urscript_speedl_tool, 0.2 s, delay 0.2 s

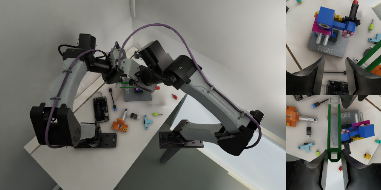R -1 591 358, -58 77 29, 16 -23 96, 25. L -96 643 436, 77 60 23, 30 -2 -95, 40. Camera 837, 1 88 47, 100 -1 0

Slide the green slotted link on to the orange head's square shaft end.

speedl(in_tool([-0.081, 0.080, -0.077, -0.31, -0.16, 0.57]), a=5) # right
rq_move(224) # right
speedl(in_tool([-0.079, 0.111, -0.023, 0.42, -0.21, -0.47]), a=5) # left
rq_move(138) # left
